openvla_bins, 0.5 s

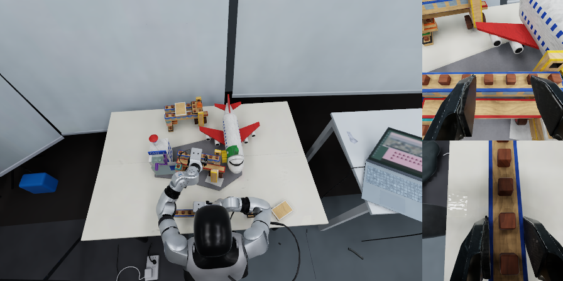R -69 353 1074, -68 38 62, 0 -86 52, 31. L -54 74 1078, 17 -47 87, 98 14 -12, 55. Camera 1153, -2 -52 -85

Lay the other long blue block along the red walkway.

131 97 145 128 140 147 60 128 128 128 128 128 128 178
